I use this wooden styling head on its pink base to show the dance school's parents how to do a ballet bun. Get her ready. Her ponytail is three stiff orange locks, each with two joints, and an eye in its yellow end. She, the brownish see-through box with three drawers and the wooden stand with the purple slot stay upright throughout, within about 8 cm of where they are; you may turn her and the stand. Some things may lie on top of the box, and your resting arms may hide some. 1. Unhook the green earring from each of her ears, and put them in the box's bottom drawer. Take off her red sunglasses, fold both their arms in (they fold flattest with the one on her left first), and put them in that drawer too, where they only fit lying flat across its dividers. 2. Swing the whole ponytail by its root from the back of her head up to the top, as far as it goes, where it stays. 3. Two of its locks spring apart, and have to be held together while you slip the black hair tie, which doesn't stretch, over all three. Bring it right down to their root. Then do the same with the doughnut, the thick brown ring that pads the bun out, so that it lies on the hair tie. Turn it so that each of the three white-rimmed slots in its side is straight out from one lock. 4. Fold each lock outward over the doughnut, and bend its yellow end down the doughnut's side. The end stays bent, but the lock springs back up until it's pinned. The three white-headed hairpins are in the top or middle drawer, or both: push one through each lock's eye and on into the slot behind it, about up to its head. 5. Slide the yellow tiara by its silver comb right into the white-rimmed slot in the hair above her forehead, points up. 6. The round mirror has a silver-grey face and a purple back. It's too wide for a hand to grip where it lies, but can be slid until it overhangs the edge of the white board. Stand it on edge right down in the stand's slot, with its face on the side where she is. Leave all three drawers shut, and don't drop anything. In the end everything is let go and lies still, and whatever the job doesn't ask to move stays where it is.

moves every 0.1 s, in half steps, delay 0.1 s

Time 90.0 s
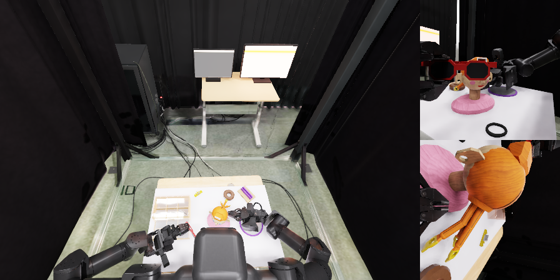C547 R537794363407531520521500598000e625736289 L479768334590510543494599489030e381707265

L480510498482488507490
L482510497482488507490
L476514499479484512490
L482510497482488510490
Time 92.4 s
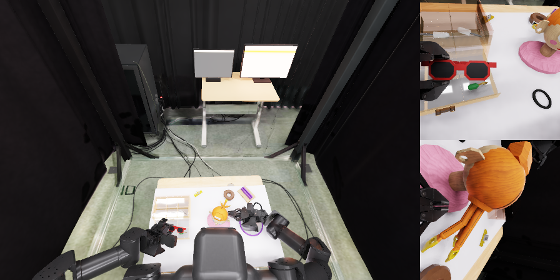C547 R537794363407531520521500598000e625736289 L452783337536581547489553416030e380693259

L487504503487490506490
L491502505490492506490
L490504503490492506490
L491504502491492505490
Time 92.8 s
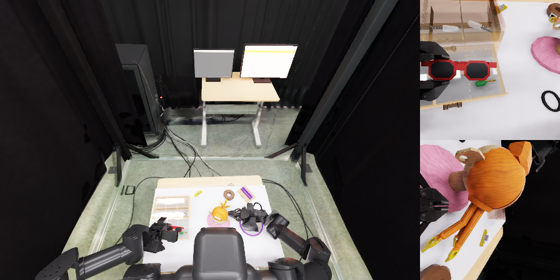C547 R537794363407531520521500598000e625736289 L449784337529587541493544411030e380696261

L490504503493494504490
L493502504493494504490
L491502505493494504490
L494502502494494502490
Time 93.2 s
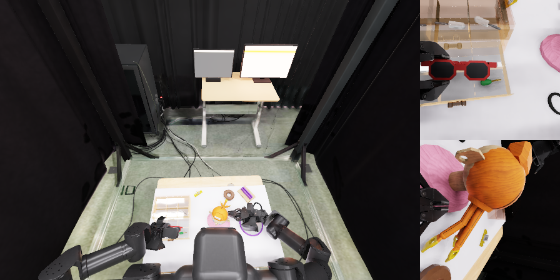C547 R537794363407531520521500598000e625736289 L447785337524590537496539408030e380698263

L494502502495496504490
L496502501495496504490
L495500504497496503490
L497500503496496501490
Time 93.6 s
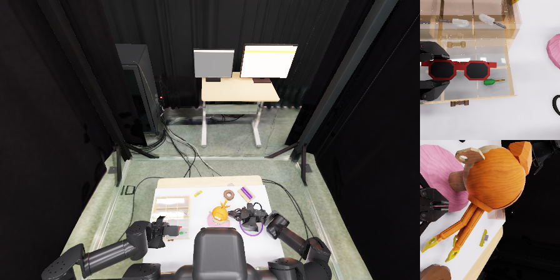C547 R537794363407531520521500598000e625736289 L445786337520592533498534406030e381701265

L496502501496496501490
L494502502497498503490
L494502502495498504490
L495502504497496503490
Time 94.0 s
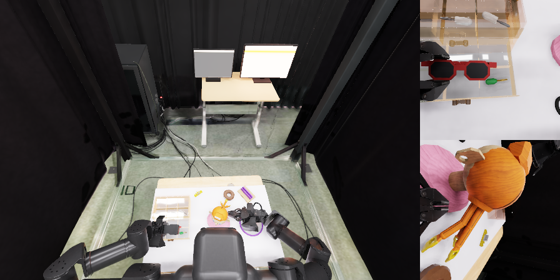C547 R537794363407531520521500598000e625736289 L444787337518593530500531405030e381702266

L495502504497496503490
L494502502497496503490
L495500504497496503490
L494500502496496501490
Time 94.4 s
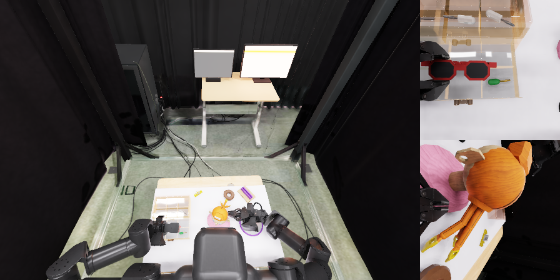C547 R537794363407531520521500598000e625736289 L443787337516595528502528404030e381704268

L495500504497498503490
L497500503
hold
hold
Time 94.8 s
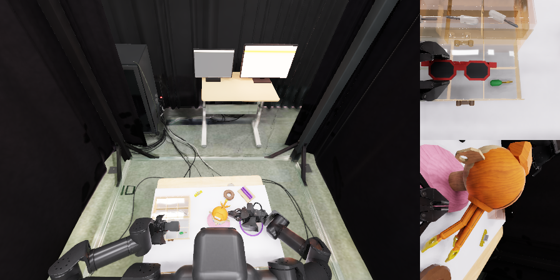C547 R537794363407531520521500598000e625736289 L442787337514595527503527404030e382705269

hold
L500514503
L500524506
L498530504
L500530503
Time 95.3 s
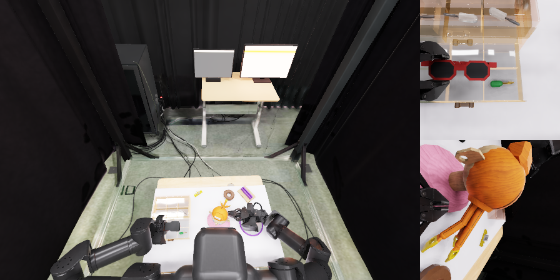C547 R537794363407531520521500598000e625736289 L442790338514595527503527404030e382707270

L500524503
L501520502
L500518500
L500520497
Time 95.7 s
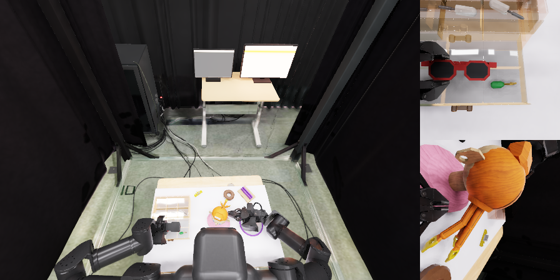C547 R537794363407531520521500598000e625736289 L442794339514595527503527404030e383709271

L500520500
L500512500499500498514
L500506500500500500511
L499502498500500500508
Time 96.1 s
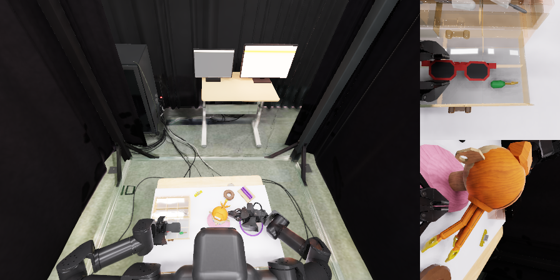C547 R537794363407531520521500598000e625736289 L442797339514595527503527404035e383711271

L499502496
L500504494
L500504494
L500502497
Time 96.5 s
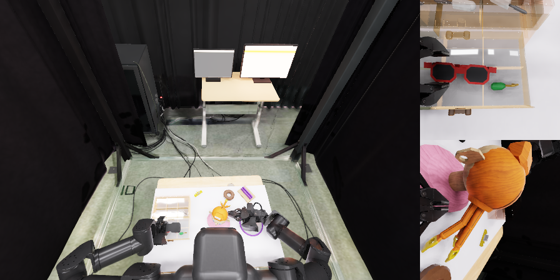C547 R537794363407531520521500598000e625736289 L442797339514595527503527404039e383710271

L498490494
L497478490
L496470495
L496466501
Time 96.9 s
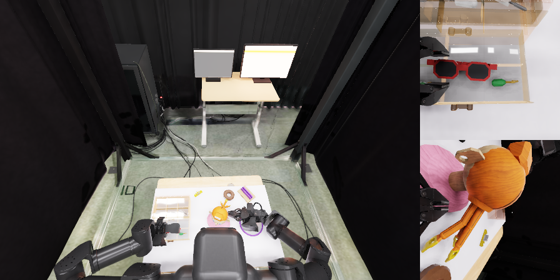C547 R537794363407531520521500598000e625736289 L442795337514596526503525403039e382709270

L497476503
L496476501
L496472498
L494466500
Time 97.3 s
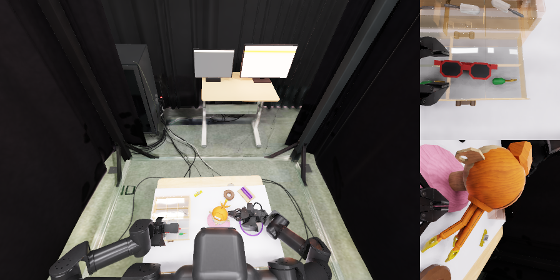C547 R537794363407531520521500598000e625736289 L441791336514596526503525403039e381705268

L494464500
L496474501
L500486506
L501494504
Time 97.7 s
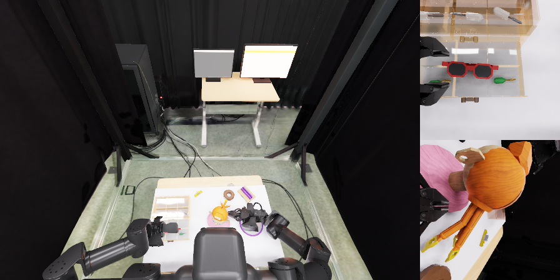C547 R537794363407531520521500598000e625736289 L441786335514596526503526403039e381702266

L500496506
L500496506
L500496506
L500496506
L498498504
hold
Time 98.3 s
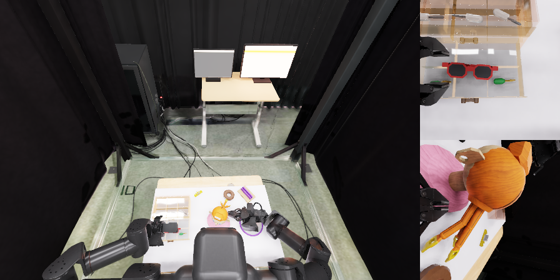C547 R537794363407531520521500598000e625736289 L441786335514595526503526404039e381701266

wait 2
L505496496505486491500
L508494491510474484500
L507492484511470483506
L508492485513472481506
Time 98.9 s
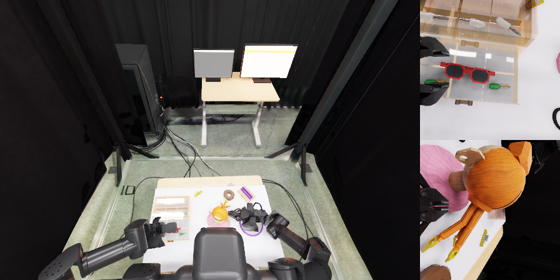C547 R537794363407531520521500598000e625736289 L441785335517593532514530406039e380699265

L510492484512472480507
L507494481509470479500
L509496479510470481505
L509498479510470481500
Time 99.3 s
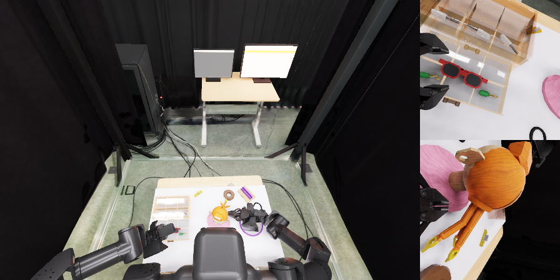C547 R537794363407531520521500598000e625736289 L443783333522585547542536416047e380691259

L510504478509472479505
L508508478509470479500
L509514477509470479505
L508516475507470481500
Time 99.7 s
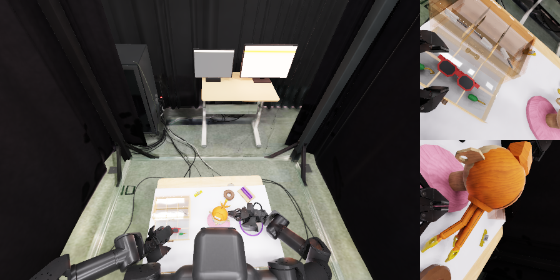C547 R537794363407531520521500598000e625736289 L445782331522577560563536431052e380688255

L508520475507470481500
L508522475509470479500
L508528475508470478500
L508532475508470478500
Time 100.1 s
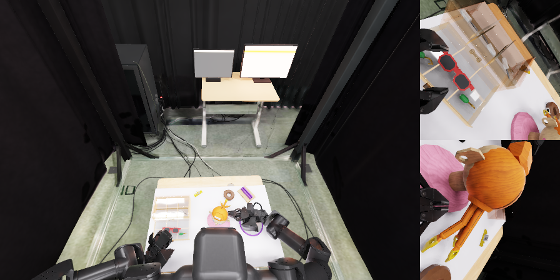C547 R537794363407531520521500598000e625736289 L447784328518568571581531450054e380690254

L509532477507472481500
L508534475506474482500
L506526482505482488500
L504528483504484489500
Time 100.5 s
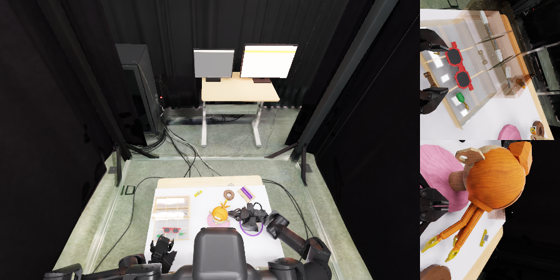C547 R537794363407531520521500598000e625736289 L448789325512560579593522469054e380699257

L506528485507480486500
L504528483505482488500
L506530482504482486500
L506530485506478485500
